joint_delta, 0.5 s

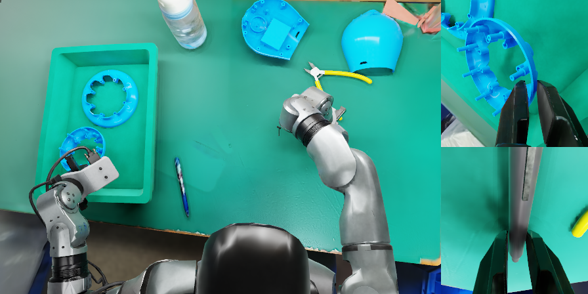R joints -98 -11 107 55 55 73 54, 281 -120 14, -20 -25 -95, 79 -61 0, 14. L joints 32 65 45 -18 13 20 -65, 172 398 96, 39 17 -91, -79 -44 -42, 10. Camera 151 1 851, 11 14 -98, 6 -99 -13

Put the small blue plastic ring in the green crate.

R500500501502500500500486 L471501451521518530546490
